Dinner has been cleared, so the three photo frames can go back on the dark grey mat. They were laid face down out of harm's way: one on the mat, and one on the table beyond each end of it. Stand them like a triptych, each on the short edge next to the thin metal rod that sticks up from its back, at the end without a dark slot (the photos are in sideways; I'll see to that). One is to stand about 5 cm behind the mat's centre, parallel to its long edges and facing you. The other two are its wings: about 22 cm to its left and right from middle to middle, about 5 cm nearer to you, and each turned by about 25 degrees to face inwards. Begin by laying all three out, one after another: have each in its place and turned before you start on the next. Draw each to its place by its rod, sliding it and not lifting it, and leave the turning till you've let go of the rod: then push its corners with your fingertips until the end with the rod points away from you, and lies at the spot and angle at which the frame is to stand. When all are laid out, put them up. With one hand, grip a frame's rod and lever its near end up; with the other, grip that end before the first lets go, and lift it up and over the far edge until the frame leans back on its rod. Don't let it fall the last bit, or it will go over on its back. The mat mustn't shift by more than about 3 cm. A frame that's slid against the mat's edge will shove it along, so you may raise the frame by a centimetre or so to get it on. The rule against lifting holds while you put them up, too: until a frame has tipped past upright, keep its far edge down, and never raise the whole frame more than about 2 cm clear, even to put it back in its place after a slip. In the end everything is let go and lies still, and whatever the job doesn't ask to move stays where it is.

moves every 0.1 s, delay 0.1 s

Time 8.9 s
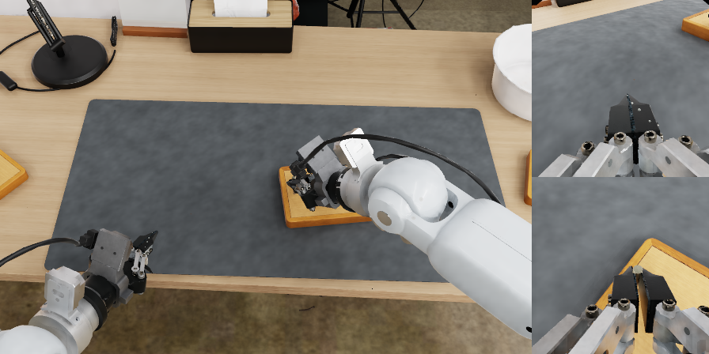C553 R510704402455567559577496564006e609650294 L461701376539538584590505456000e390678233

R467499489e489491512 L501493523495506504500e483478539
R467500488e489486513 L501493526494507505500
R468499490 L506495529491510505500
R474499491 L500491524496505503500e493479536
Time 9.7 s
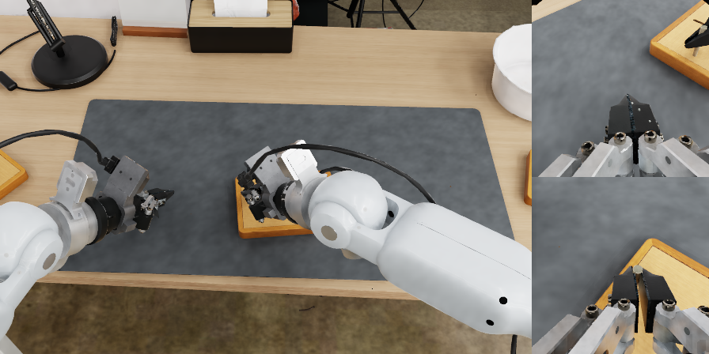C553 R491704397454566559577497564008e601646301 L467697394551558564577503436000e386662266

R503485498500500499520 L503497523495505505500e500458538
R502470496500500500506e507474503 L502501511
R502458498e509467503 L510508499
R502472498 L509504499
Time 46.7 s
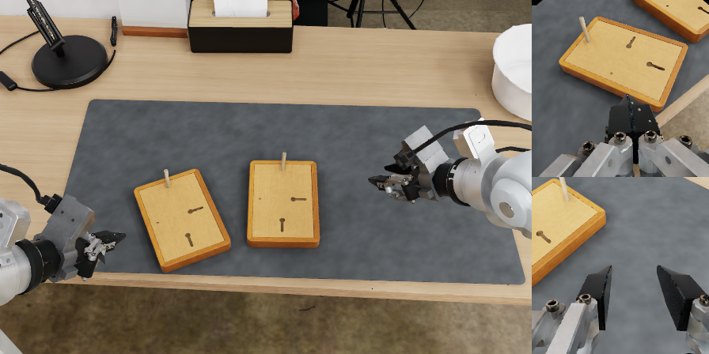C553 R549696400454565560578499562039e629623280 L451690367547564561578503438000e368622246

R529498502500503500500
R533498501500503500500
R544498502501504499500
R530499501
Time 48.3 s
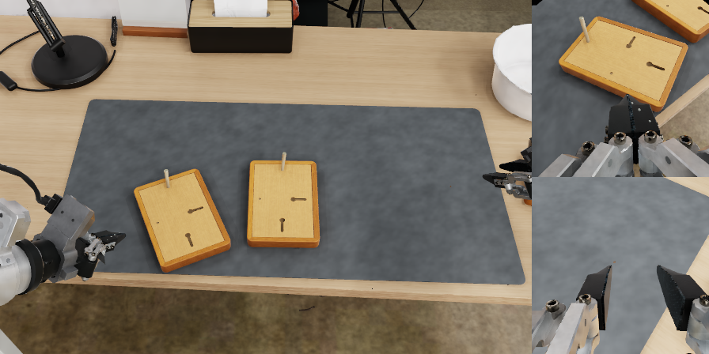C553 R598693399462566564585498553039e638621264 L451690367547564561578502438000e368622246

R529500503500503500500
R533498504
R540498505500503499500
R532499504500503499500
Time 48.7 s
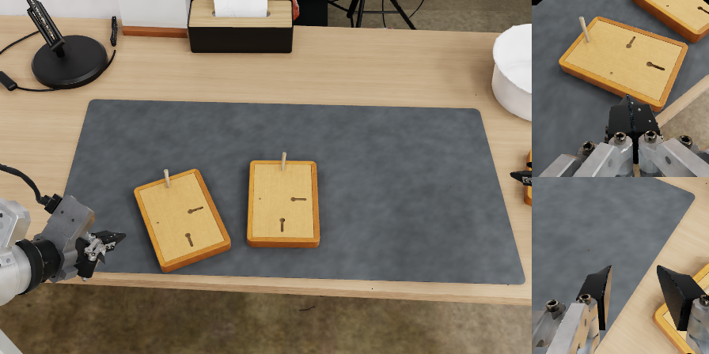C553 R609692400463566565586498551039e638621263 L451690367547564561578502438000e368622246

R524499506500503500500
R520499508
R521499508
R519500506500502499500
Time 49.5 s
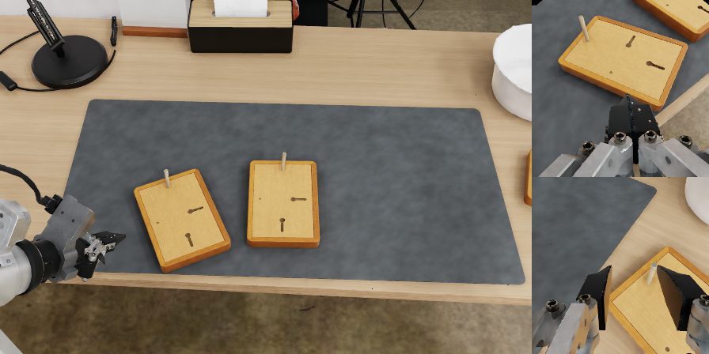C553 R622691404465567566588499548039e636621267 L451691367547564561578502438000e368621246

R510501503500502499500
R511501503
R508501502
R506501500e500505499
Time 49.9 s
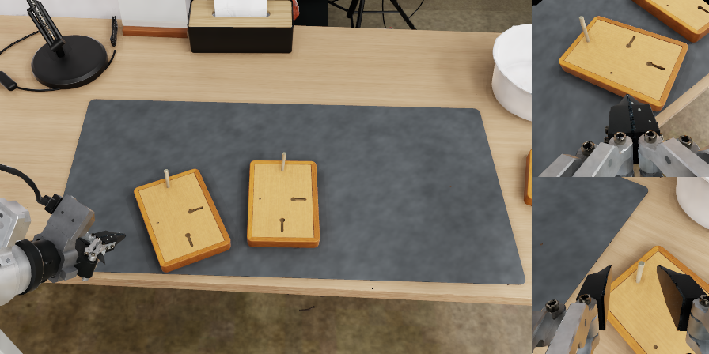C553 R625691405467567567589498546039e636621268 L451690367547564561578503438000e368621247

R503501499e501505498
R503500500
R503501499
R503501499
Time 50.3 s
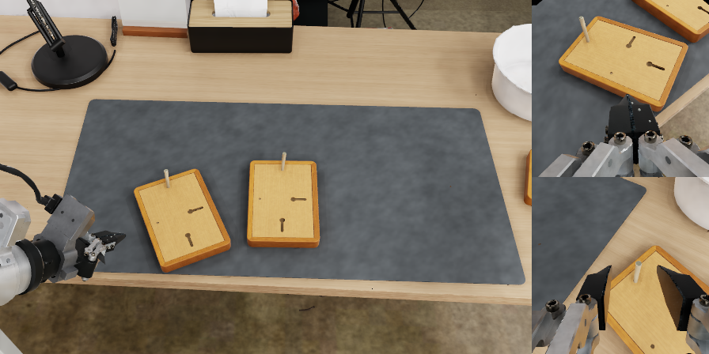C553 R625691405467567567589498546039e636622268 L451690367547564561578503438000e368621247

R502501500
hold
hold
hold
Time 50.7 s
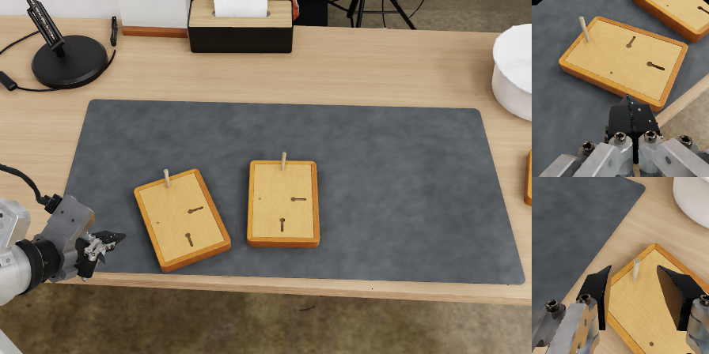C553 R626691405467567567589498546039e636623268 L451690367547564561578503438000e368621247

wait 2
R498512508
R497522514
R497522511
R499518508
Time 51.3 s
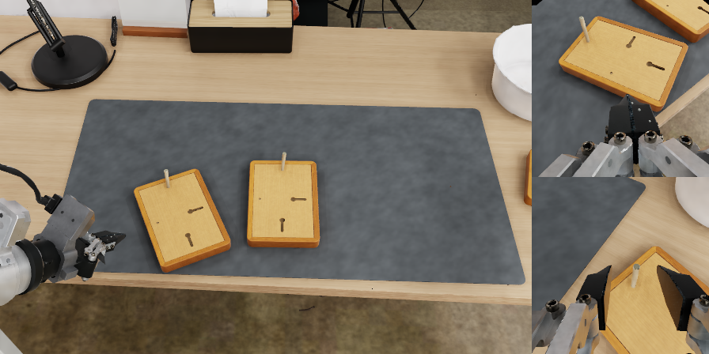C553 R625696408467567567589497546039e633625272 L451690367547564561578503438000e368621247

R498516508
R495516507
R496513505
R499508503
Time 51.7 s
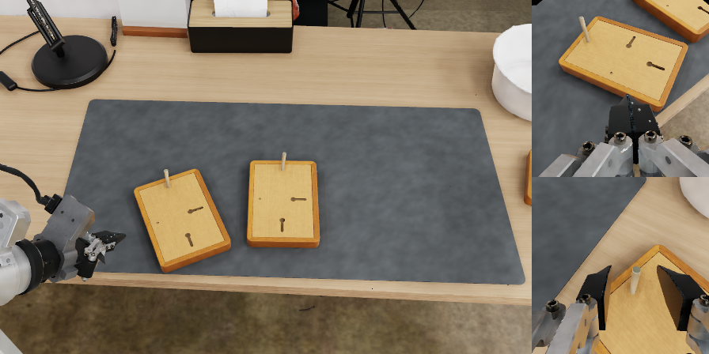C553 R624702412467567567589498546039e631627277 L451690367547564561578503438000e368621247

R499506503500500500491
R499505503500500500491
R498504501500500501463
R499502500500500501468
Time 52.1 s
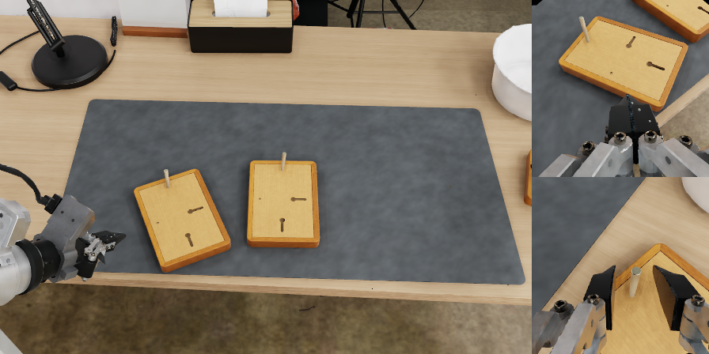C553 R623704413467567567589497546027e629629278 L451690367547564561578503438000e368621247

R500501499500500500480
R500500500500500500495
R500500500500500500495
R500500500500499500495
R498494499499500499495
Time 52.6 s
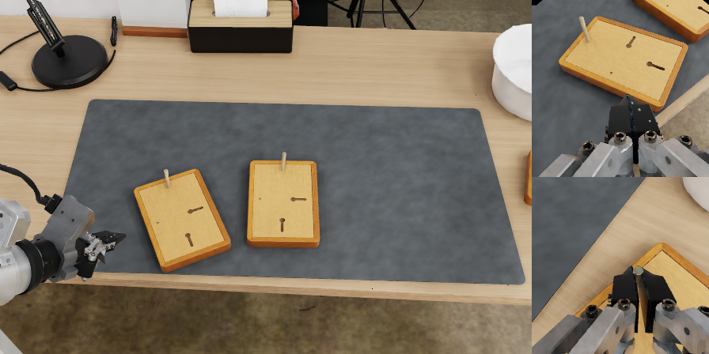C553 R623704413467566567589498546006e629629278 L451690367547564561578503438000e368621247

R497489499499500497495
R496489500
R497494501
hold
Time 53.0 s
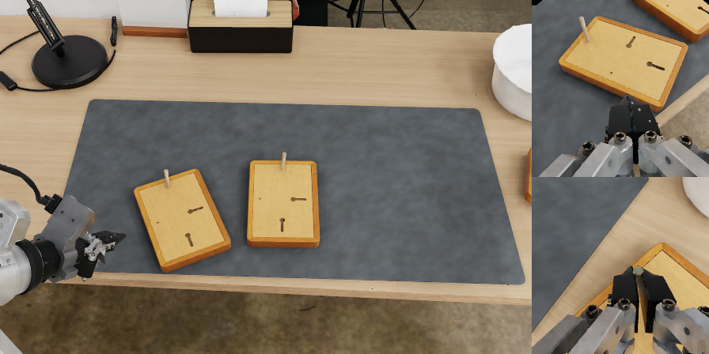C553 R622702413468568566589496546006e630627278 L451690367547564561578503438000e368621247

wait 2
R486499496
R471499492
R462497492
R459496492
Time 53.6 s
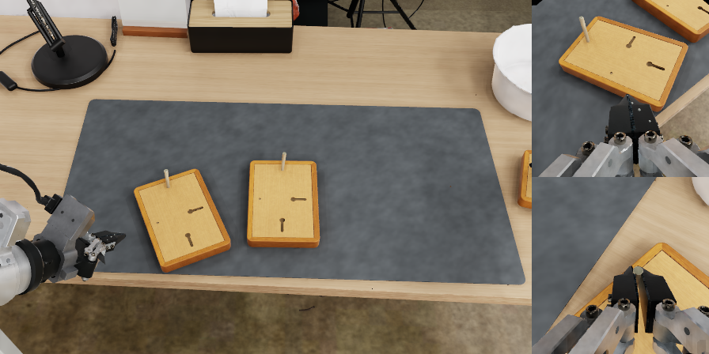C553 R617703411470569566589496545006e632627275 L451690367547564561578503438000e368621247

R462496491
R464497491
R462497492 L513501501500502500500
R462498491 L525502503500503500500
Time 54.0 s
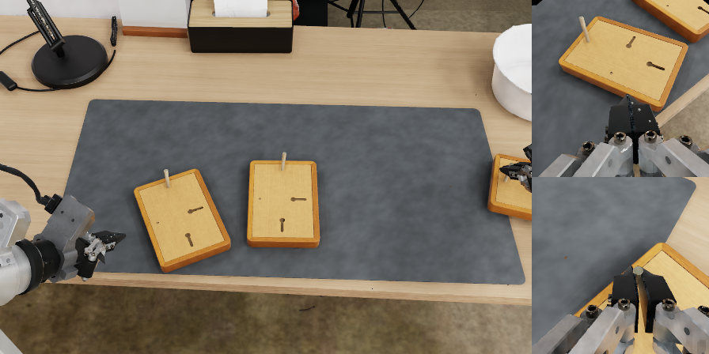C553 R604702408469568566589496546006e634626271 L451690367547564561578503438000e368621247

R464499490 L531502502499504500500
R463499490e502506496 L531503501499504500500
R463498490e501507497 L532502503500504500500
R463497491 L530502502500504500500
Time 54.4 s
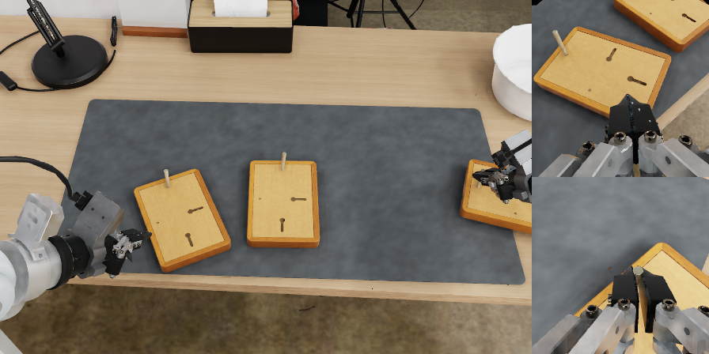C553 R590702405470568566589495545006e635627270 L462691368549564559575502434000e369623255

R464498491 L530502502500503500500
R463499491 L531502503500503500500
R462499490 L531502501500504500500
R462500491 L530503502500504500500
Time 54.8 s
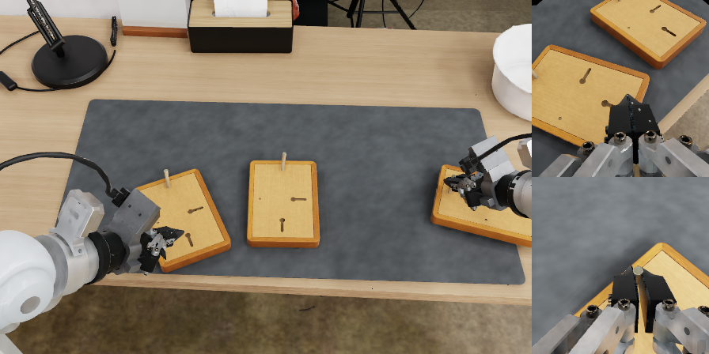C553 R577702401469568566589496545006e634629270 L474692369552564557573503431000e372625263

R463503491501499502495 L532503503499504500500
R466503492 L529503503499503500500
R467503491 L528502505500503500500
R465500492500500502495 L531502505500504500500e513498527
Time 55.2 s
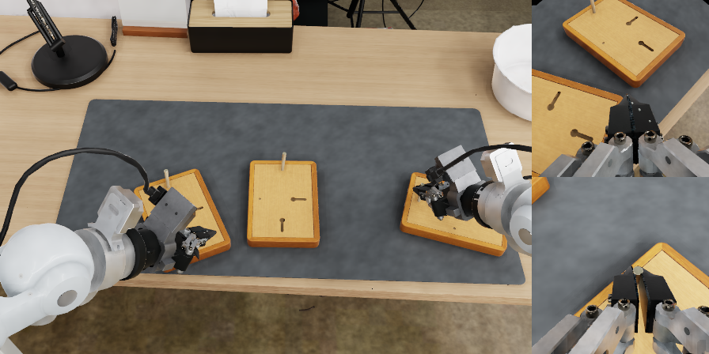C553 R565704399468567567589496546006e633631272 L486693369555564554569502428000e376627272

R466500492 L528502503500503500500e512495524
R469500492 L527503504500503501500
R470499492 L532504505500504501500
R474499493 L527502504500503500500
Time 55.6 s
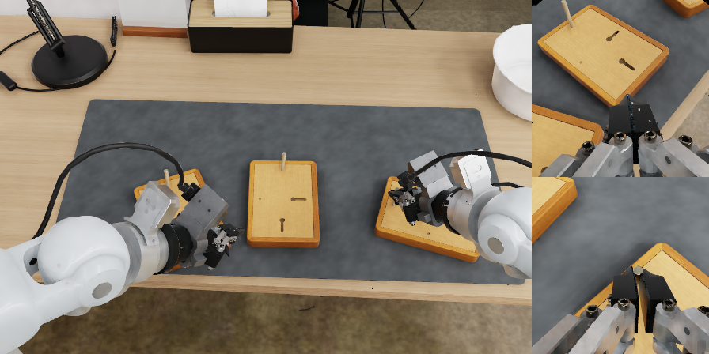C553 R553704396468567567589497545006e631632275 L498693370557564552566503425000e381627281

R480499494e496496507 L526502504500503500500
R485499497e496494507 L531503505500503500500
R486499497 L528503503500503500500e517494522
R492499498501499500525 L527503503500503500500e518492522
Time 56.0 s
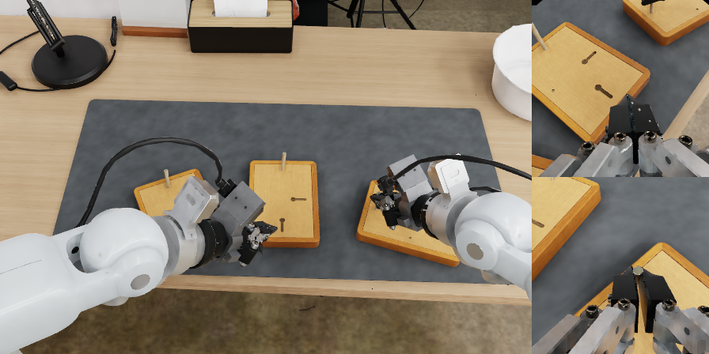C553 R547704395468567567589498545006e630632278 L508694372559564550563503422000e387628289

R498499500501500500525 L530503506500503501500
R499500500500500500521 L528502503500503500500
R500486497499500500506 L516503502
R501471495 L510503503
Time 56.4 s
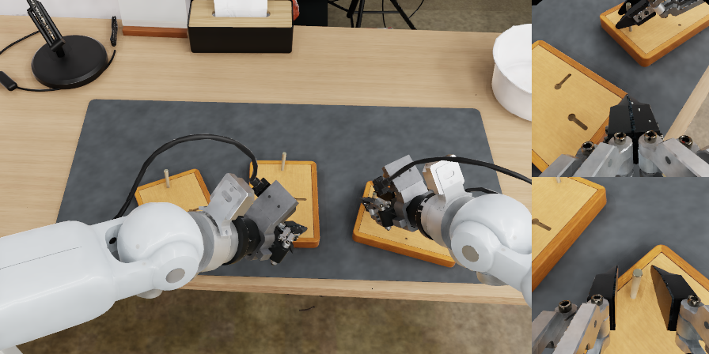C553 R545703394467567567589498546030e629631278 L520695372561564547559502419000e395627297

R502460498 L512504500e510493511
R510471500500494499500e506477494 L515504500e512492512
R519482502498488497500e505474495 L516505501
R533497508496487494470 L518505500
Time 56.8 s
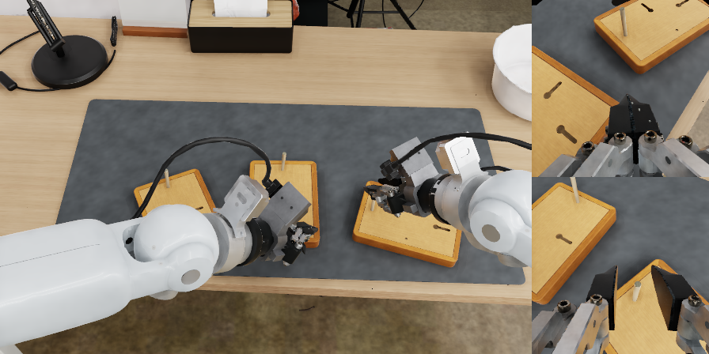C553 R546692392463568563585498552030e631625276 L525696372561564547559502420000e399625301

R535505511495487494470 L518506500
R535510512495486494481 L518506500
R534510512495486493500 L518505500e515497512
R535510512495486493500 L518504500e516496512
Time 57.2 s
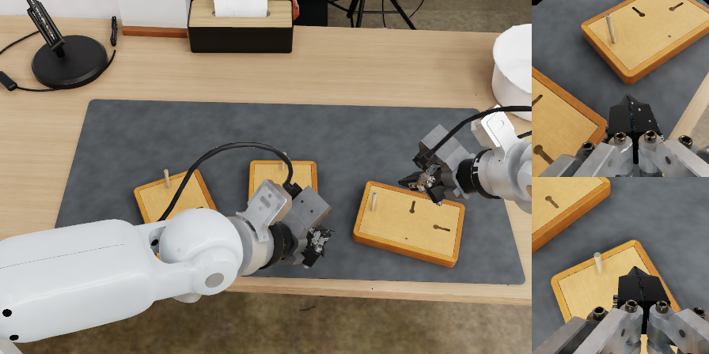C553 R558694394456575549571496571000e630619278 L532698372561564547559502420000e404627304

R534509512496486494500e482485521 L517505500
R534509512496488495500e481488522 L516505501
R531508510496490494500 L514505500
R525507509497492495500 L511504500
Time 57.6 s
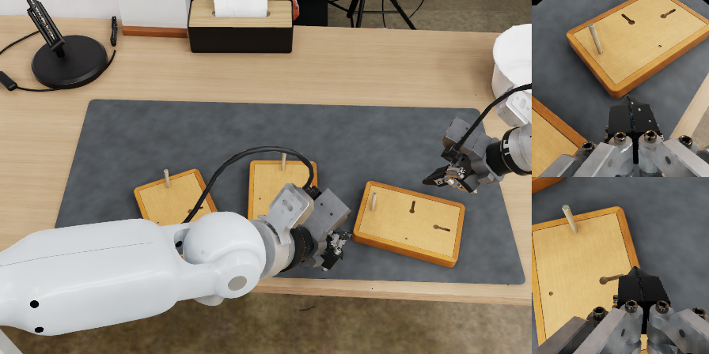C553 R569697396453581534554496584000e624614286 L538700372561564547559503419000e409626308

R514503507499496498500 L507502500
R512503505499497498500 L507502501
R511505502498495498500 L507502501e507495505
R511505503498495498500 L507502500e508494505
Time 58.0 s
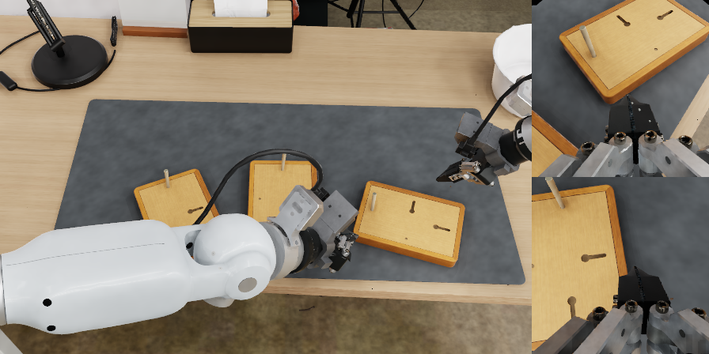C553 R574698398453584528546497588000e619614291 L541701372561564547559502420000e412627309

R511505503499496498500 L504501501
R510505502499497498500 L504501501
R509504502498497498500 L505501501
R509504502498497498500 L506501500
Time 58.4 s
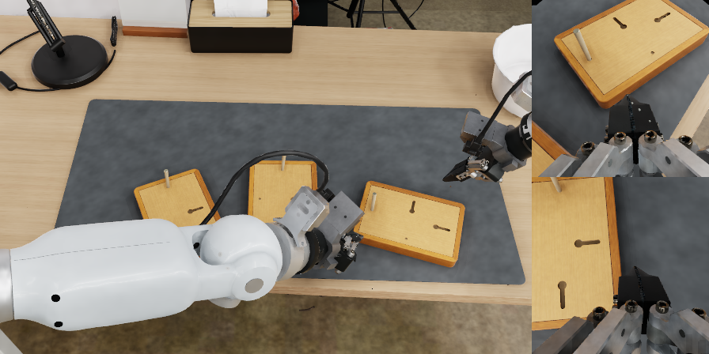C553 R578700398453585523541497591000e616614295 L543701372561564547559502420000e414625311

R507503502 L504501500
R505503501 L503501500
R502502499 L501501500
R500502499
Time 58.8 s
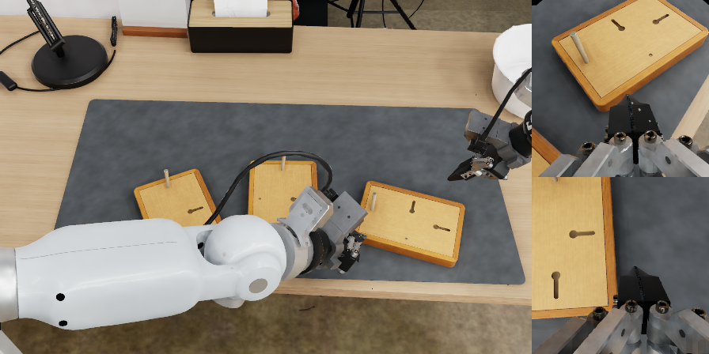C553 R580700399454586522539498592000e613615297 L544701372561564547559503420000e415626311

R500502499
R500502499
hold
hold
hold
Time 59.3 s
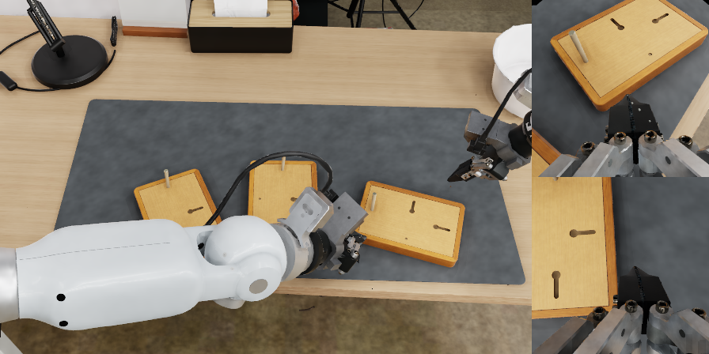C553 R580700399454586521539498592000e613615297 L544701372561564547559502419000e415626311

hold
R501513501 L502512501
R501525503 L503523501
R500527500 L502527501
R499521497 L501522503
R498510494 L501511507
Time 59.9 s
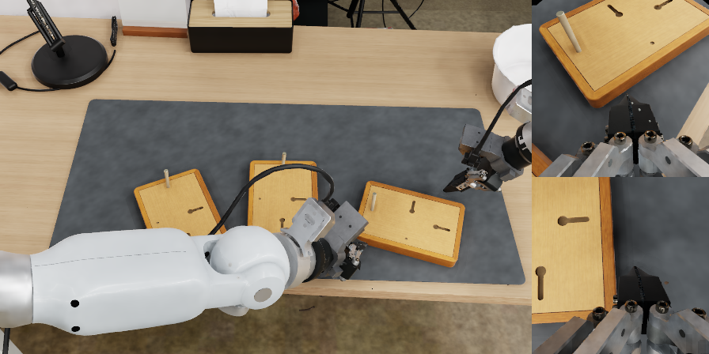C553 R580709399455587521539498592000e612619298 L545708372561563547559502420000e417629312

R496504490 L501505509
R498499487501503502500 L496501514
R500498485502506504500 L490500517
R499498479502509506500 L486499522
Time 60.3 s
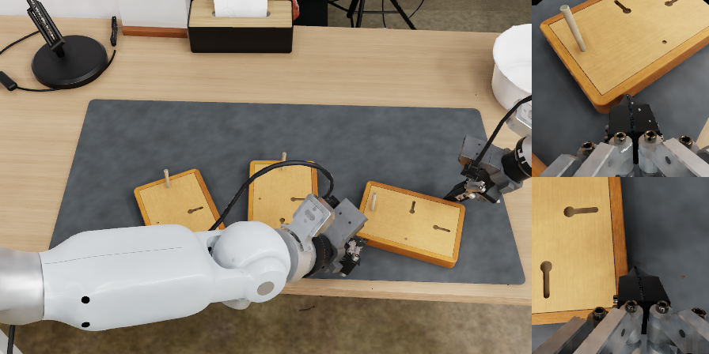C553 R580711395454586524542497591000e618619293 L545710376562564546559502419000e419630312

R494499475503511507500 L484500527
R489498471503511508500 L486500530e501503500
R485498470503511508500 L489500531e504504502
R481499469504512507500e528512455 L496499530
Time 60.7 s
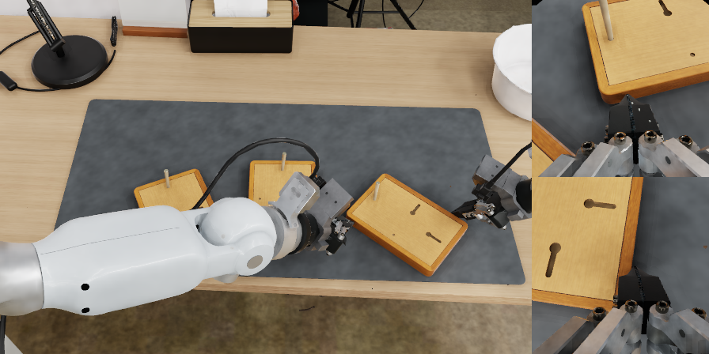C553 R580710387452580537558497581000e630619277 L541710386561564547559502419000e419630313

R479500468504512507500e524513455 L499499529
R473499469505512508500 L503499527
R473498473505511507500 L505499524
R478499480503505505500 L505498515
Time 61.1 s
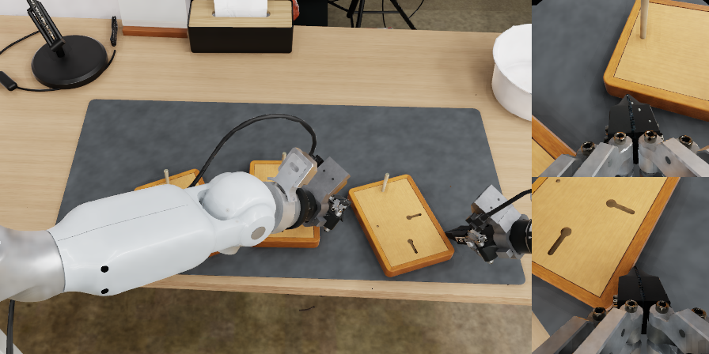C553 R575711378455573552574497568000e639623261 L542711396561564547559502420000e424631314

R481498486502504503500 L505498511
R484497490503507503500 L506499509
R483498488503506503500 L507499509
R486499490502503503500 L505499506
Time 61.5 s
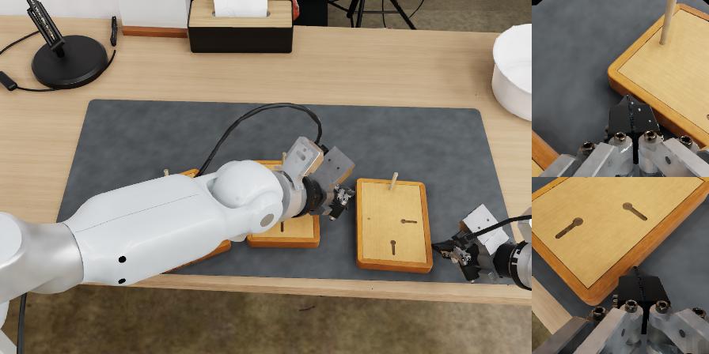C553 R569711373457568559580497560000e641624255 L544710401561564547560502420000e428631316

R488498493501503502500 L504499504
R491498496501503502500 L504500503
R489498495502502502500 L505500502
R492498496502503501500 L505500502
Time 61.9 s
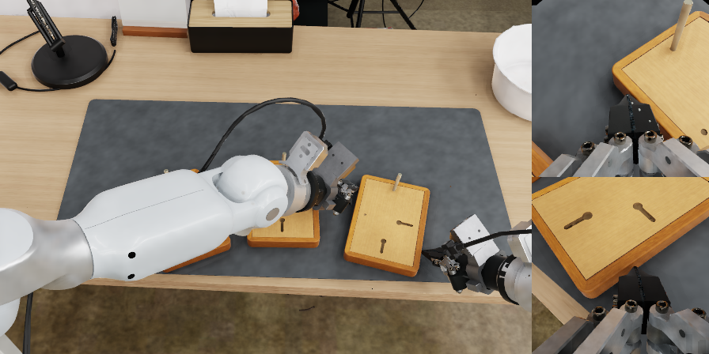C553 R565711371458566563582498557000e641625254 L545710403561564547560502420000e431631317

R491498495501503501500 L506500501
R491498496501502502500 L505500501
R494498498 L503500499
R497498499 L502501498
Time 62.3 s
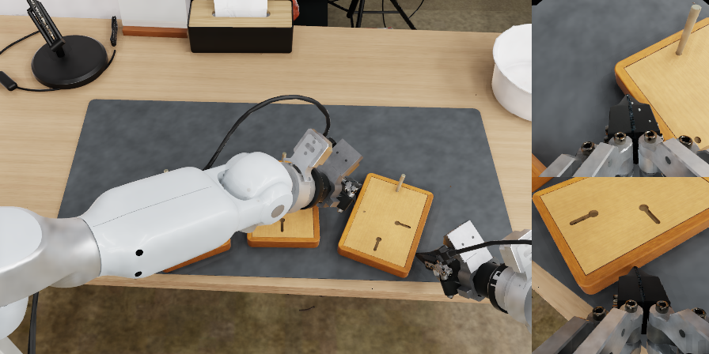C553 R562711370460564565584498554000e641625253 L547710404561563547560503420000e432631317

R499498500 L501501498
R499498500 L501501498
R499498500 L501501498
R499498500
R499498500
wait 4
R509495496 L496499502
R519491491 L492498504
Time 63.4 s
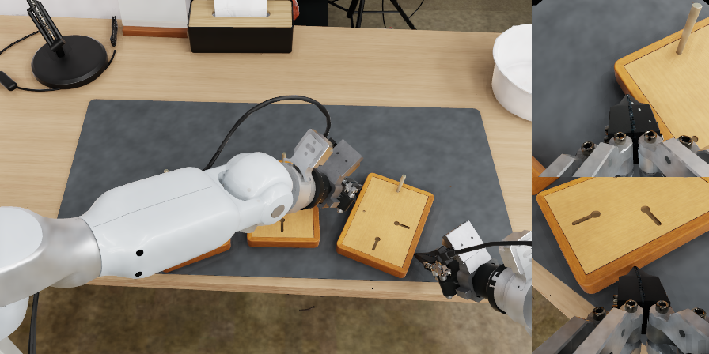C553 R562710369459564565584499554000e642625252 L547710403561564547559502419000e432631317

R517479492504499496500 L487496507
R508469495508496494500 L483494510
R498474496512493492500 L486485510
R499488496513493491500 L489478508
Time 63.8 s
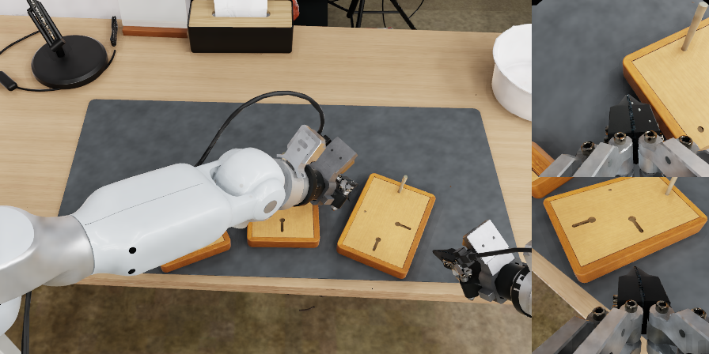C553 R568701367461561569582489556000e643623244 L544709404562564546559502419000e431630317

R497497493512492491500 L497475503503500498500
R499500492512493490500 L502478499505500496500
R500499493513493490540 L504487497506500495500
R498500492512492490540 L506492496507501494500
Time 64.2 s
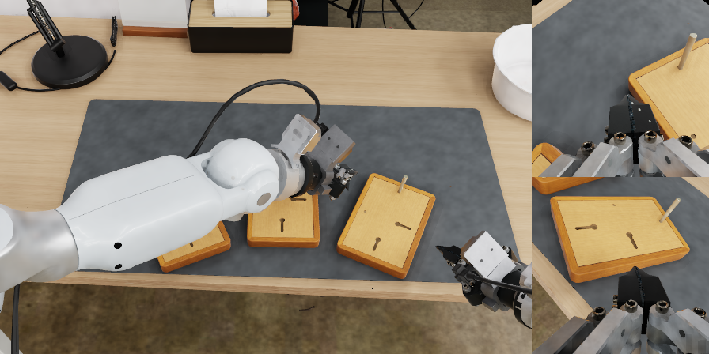C553 R567697366462552576572466560004e644622240 L544701405564559549558503419000e427628316

R500500493512493490540 L506496494506501494538
R499499493513493490528 L505497494506500494538
R499500492512493490516 L506496495506500494531
R500501493512493490508 L505497494506501494512
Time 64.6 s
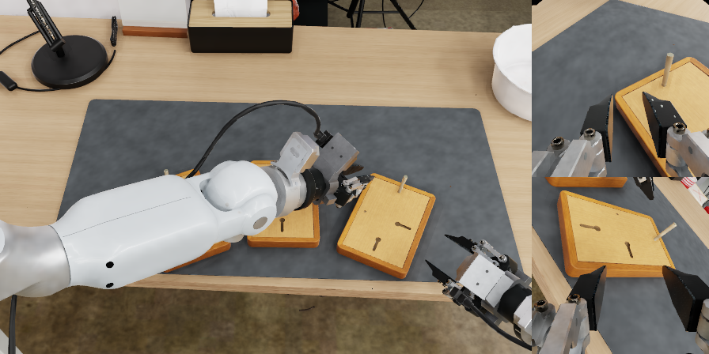C553 R567696364460543581559444558051e644622237 L548698402570549552557506418032e425631315

R500500494513493490500 L505496495506501494500
R501501493512493490500 L504496496506500494500
R501500493512493490500 L505496496506500494500
R502500495513493490500 L505497495506500494500
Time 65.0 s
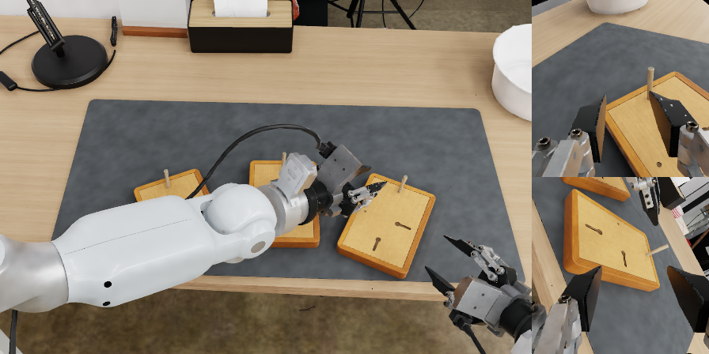C553 R566694362457533584542425551056e644622235 L552696399575537555556508418038e423635313

R503503497507497494500 L501499498503499497500
R504504497505497495500 L501499498503500498500
R502500497508496494500 L502496500504500497500
R503501497508496493500 L502498499504500496500
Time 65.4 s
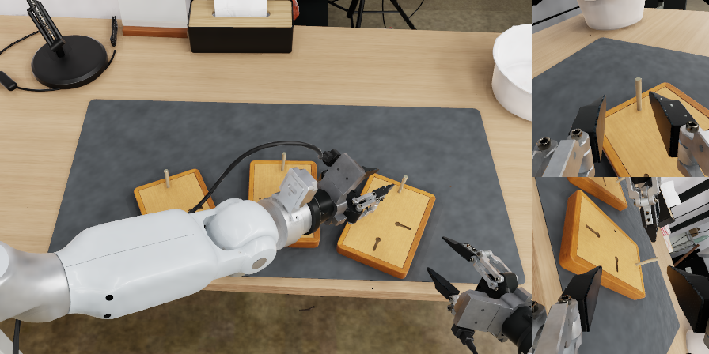C553 R565692361453526585531415543056e644622234 L555694397577530556556509418038e423638313

R502503496507496493500 L502499498503500496500
R503501497507496494500 L502499498503500497500
R503502497507496494500 L502498499504499497500
R503502498505498495500 L501499500503499498500e500509497
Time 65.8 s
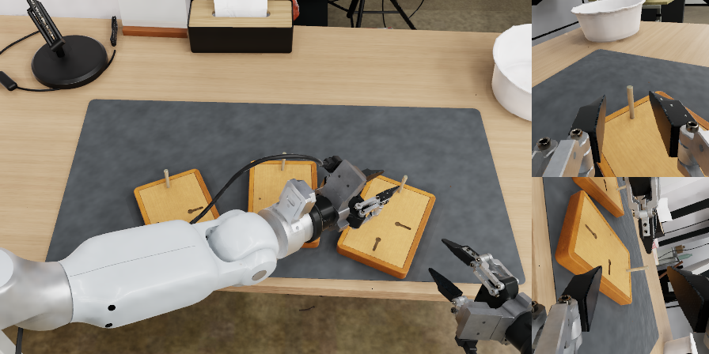C553 R565691359450520584520408534056e645622234 L556693396579523557556510418038e423641312

R503504499 Le500507498
R502503500 L498500502
R502503500 L498499503
R502503500 L498500502
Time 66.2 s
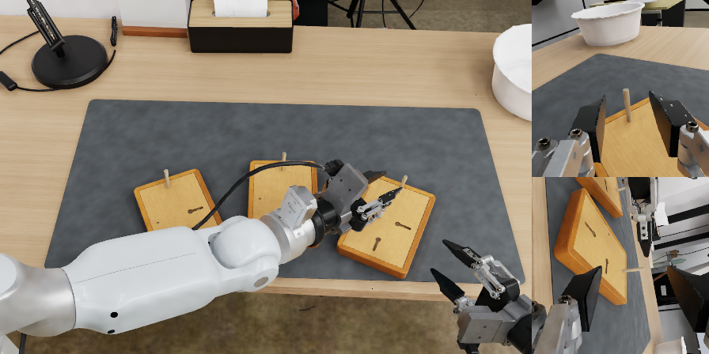C553 R566691359450519584517407532056e645622234 L557693395580521557556511418038e423643311

R502503500 L498500502
R502502500 L498500502
L498500501
L498500501
hold
